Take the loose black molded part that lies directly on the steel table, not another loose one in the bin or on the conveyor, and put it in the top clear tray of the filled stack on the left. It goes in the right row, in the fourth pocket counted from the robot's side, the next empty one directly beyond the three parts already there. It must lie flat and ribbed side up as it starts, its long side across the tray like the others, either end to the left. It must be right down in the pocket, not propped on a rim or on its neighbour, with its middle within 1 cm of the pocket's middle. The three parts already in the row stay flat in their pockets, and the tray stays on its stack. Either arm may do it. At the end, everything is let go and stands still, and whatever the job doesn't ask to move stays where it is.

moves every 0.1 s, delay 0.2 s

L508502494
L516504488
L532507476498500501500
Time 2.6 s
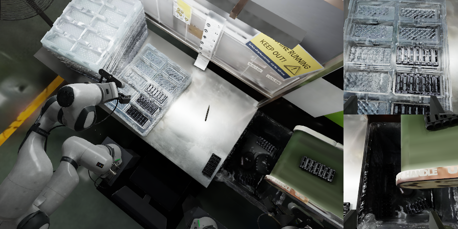C578 R618713200529587540580500440089e516669086 L438718329528589537580499441089e366667197

L546510465
L561514454497499502500
L569517447496499502500
L573520444495498503500
L574523443493498503500
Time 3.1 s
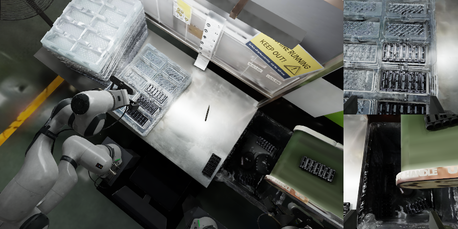C578 R618713200529587540580500440089e516669086 L451721320526590535580500440089e366666197

L576524445492498504500
L579523447492498504500
L582524448491498504500
L584526447491498504500
L585529446490498504500
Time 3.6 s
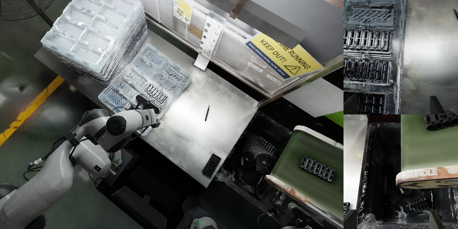C578 R618713200529587540580500440089e516669086 L475730299521593530581501441089e368661203

L586530445489499504500
L586532445488499504500
L585533446488498505500
L585535448488497505500
L585536450489497505500
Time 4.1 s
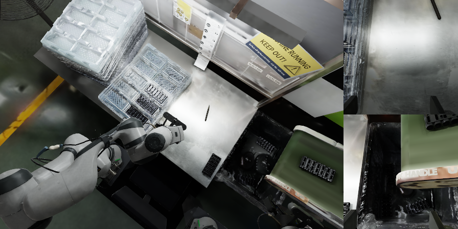C578 R618713200529587540580500440089e516669086 L501741279514596522581502441089e385648216

L585538450489498504500
L583538451489498504500
L567527462489498501500
L569529459486498500500
L570534458486497501500
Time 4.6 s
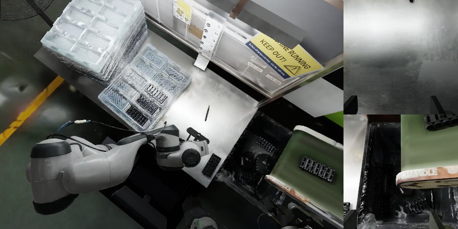C578 R618713200529587540580500440089e516669086 L524756262505598518581506442089e411643238

L572544452487497503500
L572554446488497506500
L569564448490497507500
L568568453492497507500
L559565463495497505500
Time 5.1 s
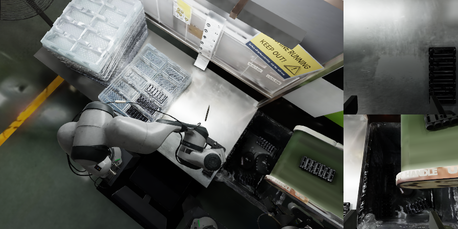C578 R618713200529587540580500440089e516669086 L546768247505600506582499442089e435653269

L552559471498497504500
L540546482500498502500
L532533490
L523517497
L517505502503498500500
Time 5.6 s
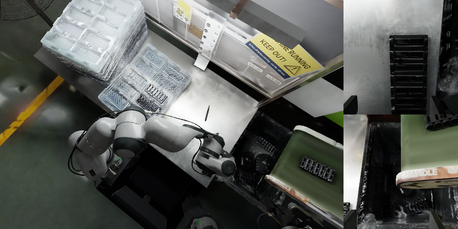C578 R618713200529587540580500440089e516669086 L562792233500600498582499443089e459674273

L512497504503498500500
L509495505503498500500
L507495504503499500500
L506496503503499500500
L505497502
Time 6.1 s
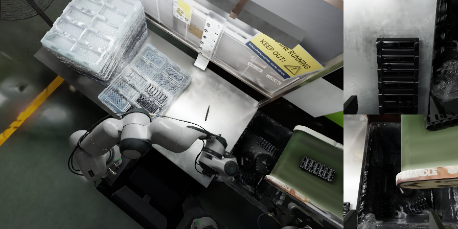C578 R618713200529587540580500440089e516669086 L566795232500600497583499444089e463679272

L503499501
hold
hold
hold
hold
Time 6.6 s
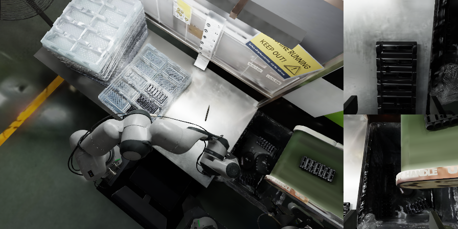C578 R618713200529587540580500440089e516669086 L567794232500600500583500445089e463679271

hold
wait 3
L500505498
L500511497
L499519496
L500525495
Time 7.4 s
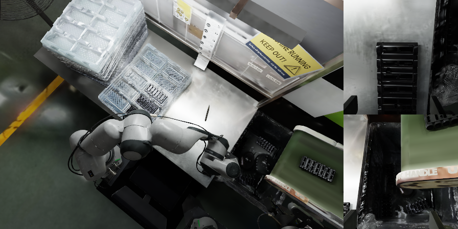C578 R618713200529587540580500440089e516669086 L567795233499600500583501445089e464680271

L501528495
L504528495
L505524495
L506520496
L507515497
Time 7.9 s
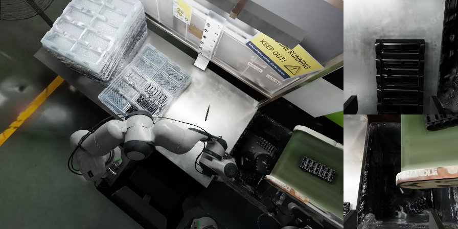C578 R618713200529587540580500440089e516669086 L565803232498600501583502444089e465683270

L507511497
L507506497
L507503497
L506501497
L506501497
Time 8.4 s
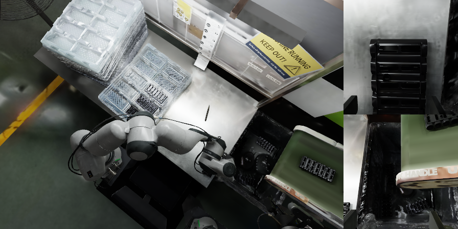C578 R618713200529587540580500440089e516669086 L565808232497600500583502444089e467686270

L504501498
L502501498
hold
hold
hold
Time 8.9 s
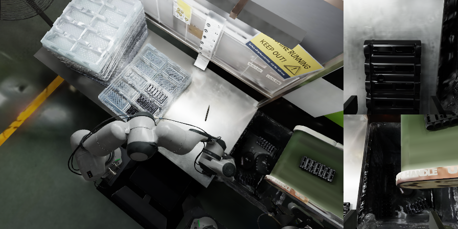C578 R618713200529587540580500440089e516669086 L567808231500600500583500445089e467686270

hold
hold
L499500501500500500460
L499500500500500500460
L499500500500500500460
L499500500500500500460
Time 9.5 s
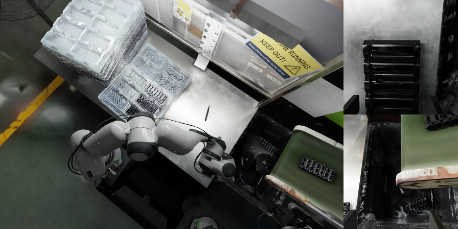C578 R618713200529587540580500440089e516669086 L567808231500600500583500445081e467686270

L499499500500500500460
L499498500500500500460
L498491501500500500460
L498483501
L495467506
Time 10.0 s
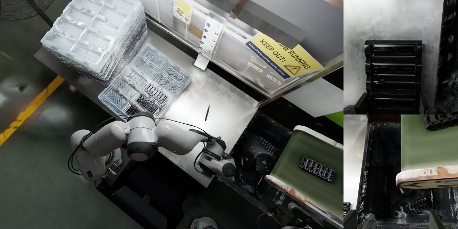C578 R618713200529587540580500440089e516669086 L567808231500600500583500445065e467685270

L492451511
L481436526500505501490
L468427540500510503490
L455431556501517504490
L446438566501522504490
L439450571501526504490
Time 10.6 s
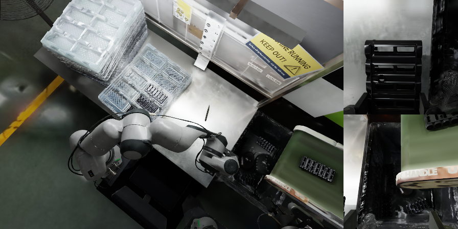C578 R618713200529587540580500440089e516669086 L568793237503600499581497441065e461677272

L435459571501529504490
L434467571501532504490
L435472569501534504490
L437475568501536503490
L439478567501537502490
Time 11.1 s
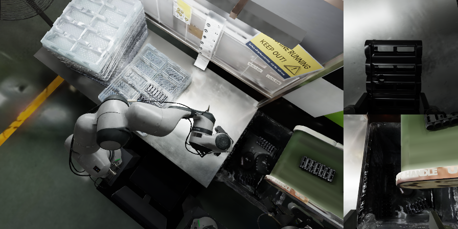C578 R618713200529587540580500440089e516669086 L553777265502600500559499419065e443662281

L441480567500538502490
L443482567500539501490
L444485567500539501490
L446486566500539500490
L447489565500538501490
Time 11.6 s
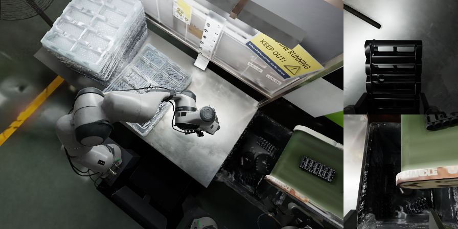C578 R618713200529587540580500440089e516669086 L535771293500600500517500401065e426653284

L448490565500537501490
L449492564500536501490
L451492564499535500490
L452494564499532500490
L453495564499530500490
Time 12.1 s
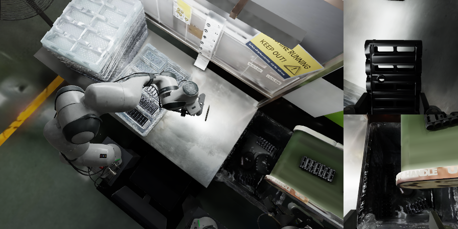C578 R618713200529587540580500440089e516669086 L517768322500600501473501404065e415650285

L455497564499527500490
L457499566499525500490
L462501563499518500490
L467504559498512500490
L475508548497507500490
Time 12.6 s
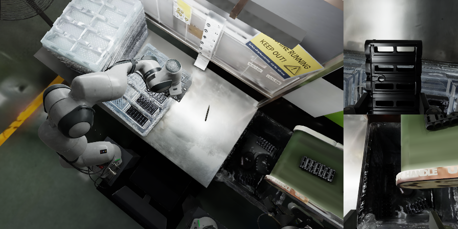C578 R618713200529587540580500440089e516669086 L498768348500600502444501417065e408650288

L481511539497505500490
L489512525497504500490
L494511515497504500490
L499507507497504500490
L501502503498504500490
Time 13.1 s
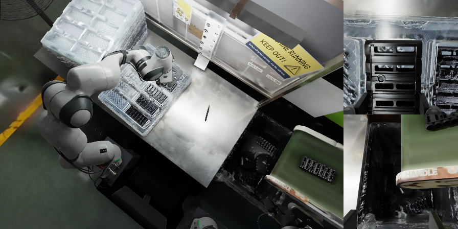C578 R618713200529587540580500440089e516669086 L488772365500600502439502421065e404654295

L502499501499503501490
L502498501499503501490
L502497501499503501490
L501498500
hold
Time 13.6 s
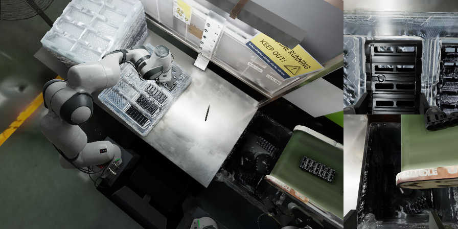C578 R618713200529587540580500440089e516669086 L488773366501600501438501421065e403655297

hold
L498500499
hold
hold
hold
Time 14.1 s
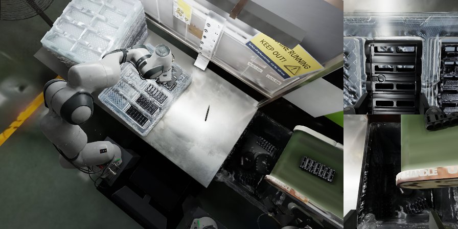C578 R618713200529587540580500440089e516669086 L488773367500600500437500423065e404656298

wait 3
L498504500
L497509500
L497515500
L497519500
L499519500
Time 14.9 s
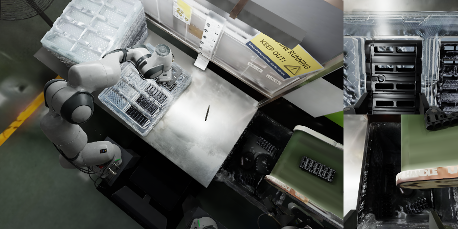C578 R618713200529587540580500440089e516669086 L488774367499600500436499423065e404656299

L501518500
L502515500
L503514501502499498490
L504511501502499498490
L504511501502498498490
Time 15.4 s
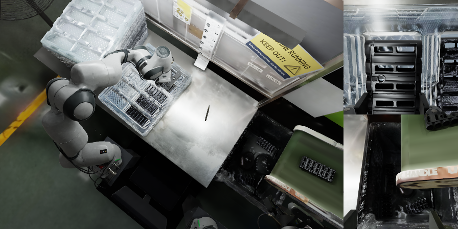C578 R618713200529587540580500440089e516669086 L486779366498600498435497424065e404658301

L504511501502498497490
L503509501502498498490
L503507501502498498490
L503505501503498498490
L503503501503498498490
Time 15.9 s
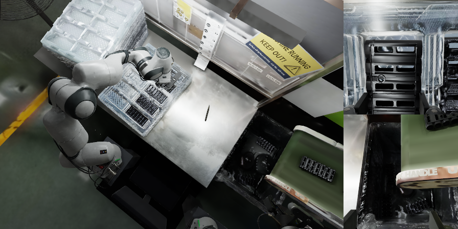C578 R618713200529587540580500440089e516669086 L486782366498600498435497424065e404659302

L503502500503498498490
L502502499502498498490
L500502498
L498501499
L498500499
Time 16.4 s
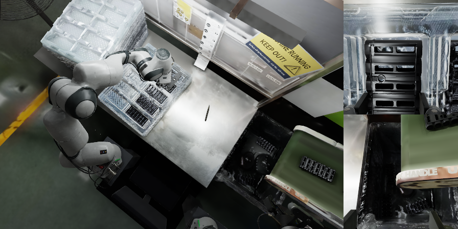C578 R618713200529587540580500440089e516669086 L487783367500600499436499423065e404660303

L497499499
L497499499
L497499499
L497499499
L497499499500500501516
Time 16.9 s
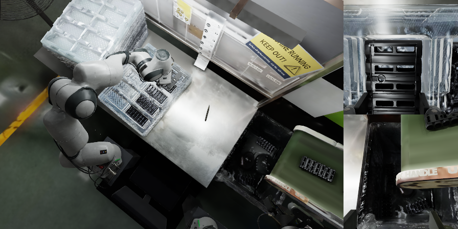C578 R618713200529587540580500440089e516669086 L488783367500600500437500423065e404660303

L497499499500500501516
L498498500500500500516
L499497500500500500510
L500491501
L501487501
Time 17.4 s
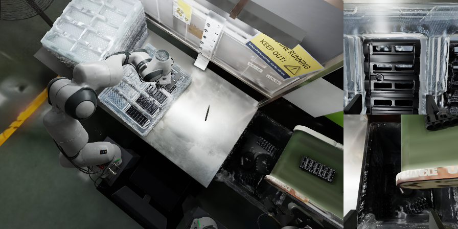C578 R618713200529587540580500440089e516669086 L487783366500600500436500423081e404659302

L501473500
L501460498
L501445496498500500508
L500434495497501501508
L500433496497502501506
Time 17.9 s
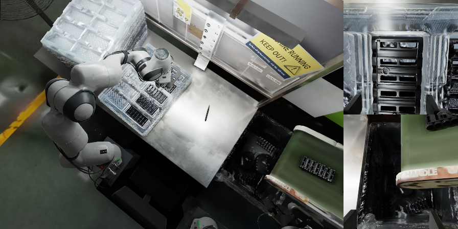C578 R618713200529587540580500440089e516669086 L487777368500600502438502422082e404657299

L501436496497502500500
L501455496497502500500
L501474495497502500500
L502488495496503499500
L504495495495503498500
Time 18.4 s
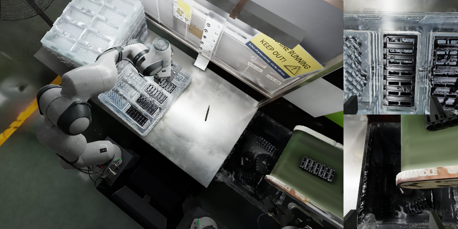C578 R618713200529587540580500440089e516669086 L486758368499600504438502421089e405650289

L504497495494503498500
L504497495495502498500
L505497496496502499500
L506497498497501499500
L505498500
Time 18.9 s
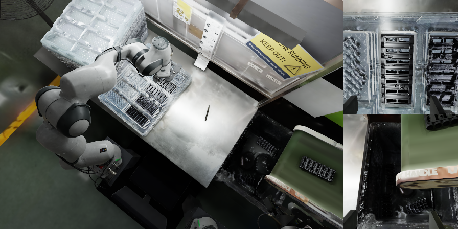C578 R618713200529587540580500440089e516669086 L486756367499600502437501422089e405649287

L505499501
L503501502
L501502501
hold
hold
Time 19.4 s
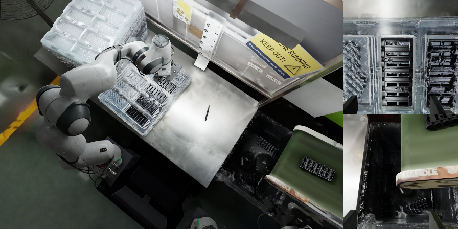C578 R618713200529587540580500440089e516669086 L487755366500600500436500423089e404650288

hold
hold
hold
hold
hold
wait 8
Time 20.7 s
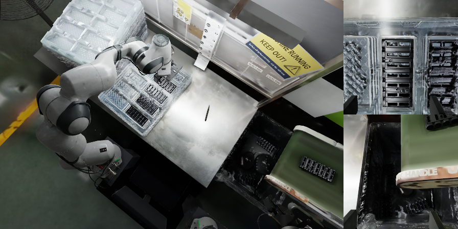C578 R618713200529587540580500440089e516669086 L487755367500600500436500423089e404650289

done
